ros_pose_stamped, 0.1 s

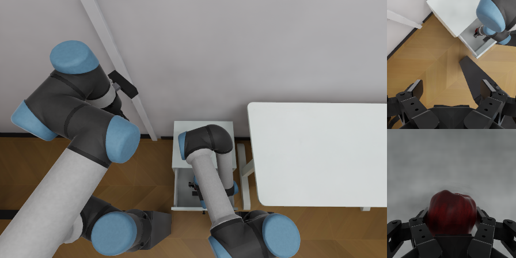R 244 -27 -416, 0 0 -100, -1 100 0, 60. L 321 250 401, -2 -1 -100, -67 -74 2, 85. Camera 44 17 983, 41 0 -91, 1 -100 1
right_pose: {position: {x: 0.2435, y: -0.0265, z: -0.4155}, orientation: {x: 0.004, y: -1.000, z: 0.001, w: 0.001}}
right_gripper: {position: 0.0605}
left_pose: {position: {x: 0.3210, y: 0.2502, z: 0.4009}, orientation: {x: 0.932, y: -0.361, z: -0.010, w: 0.007}}
left_gripper: {position: 0.0849}

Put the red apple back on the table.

right_pose: {position: {x: 0.2446, y: -0.0262, z: -0.4067}, orientation: {x: 0.005, y: -1.000, z: 0.002, w: -0.001}}
right_gripper: {position: 0.0214}
left_pose: {position: {x: 0.3210, y: 0.2502, z: 0.4008}, orientation: {x: 0.932, y: -0.361, z: -0.010, w: 0.008}}
